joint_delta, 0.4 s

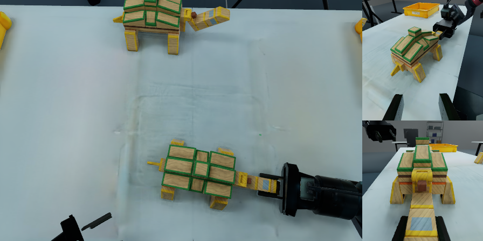R joints -12 -32 5 -50 -122 90 132, 165 -207 48, 17 97 -17, 99 -17 0, 31. L joints 44 37 -10 -125 115 38 -146, 70 130 141, 46 -78 -43, -87 -49 -4, 47. Camera 154 0 623, 29 0 -96, 2 -100 1

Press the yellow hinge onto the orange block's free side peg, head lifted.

R500500500500500500500469 L498526484508540482510501
